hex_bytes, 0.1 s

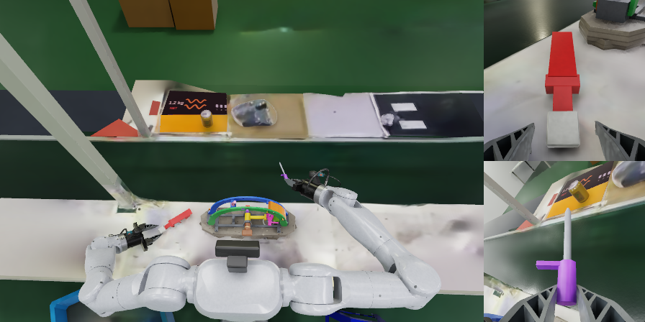R 164 1036 556, -68 42 61, 70 63 34, 13. L -420 1295 432, 76 44 48, 54 -1 -84, 46. Camera 1317, -2 85 53, 100 2 0

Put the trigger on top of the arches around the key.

800800800800800800FFF7FC7FF820800800800711
